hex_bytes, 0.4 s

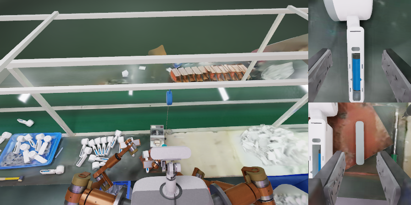R -15 1172 394, -4 92 38, 99 0 11, 25. L -207 1212 547, -7 94 33, 98 0 20, 40. Camera 1297, -1 76 65, 100 1 0

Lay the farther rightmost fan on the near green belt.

800800800800800800B397D57D8A837FF7F67FB850
